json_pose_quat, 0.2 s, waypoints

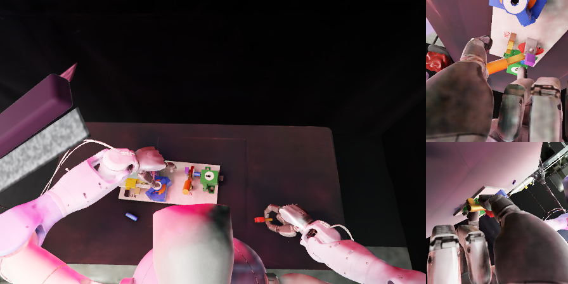R 254 -234 78, 4 69 -72, -100 5 -1, 8, tips -46 -81 195, -44 -95 194, -28 -74 101, -8 -76 93, 11 -84 84. L 408 142 151, -14 -14 -98, 75 -66 -1, 59, tips -55 62 198, -54 134 198, -28 79 96, -7 80 91, 12 87 82. Camera 74 -35 1201, 41 -1 -91, -3 -100 0
{"right": {"position": [0.254, -0.234, 0.078], "rotation": [0.273, -0.641, 0.671, 0.254], "gripper": 0.008, "thumb": [-0.046, -0.081, 0.195], "index": [-0.044, -0.095, 0.194], "middle": [-0.028, -0.074, 0.101], "ring": [-0.008, -0.076, 0.093], "little": [0.011, -0.084, 0.084]}, "left": {"position": [0.408, 0.142, 0.151], "rotation": [0.035, 0.907, 0.409, -0.091], "gripper": 0.059, "thumb": [-0.055, 0.062, 0.198], "index": [-0.054, 0.134, 0.198], "middle": [-0.028, 0.079, 0.096], "ring": [-0.007, 0.080, 0.091], "little": [0.012, 0.087, 0.082]}}

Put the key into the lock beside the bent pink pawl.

{"right": {"position": [0.275, -0.187, 0.095], "rotation": [0.307, -0.638, 0.647, 0.284], "gripper": 0.000}, "left": {"position": [0.408, 0.122, 0.169], "rotation": [0.048, 0.887, 0.443, -0.124], "gripper": 0.051, "thumb": [-0.054, 0.065, 0.197], "index": [-0.052, 0.129, 0.197]}}
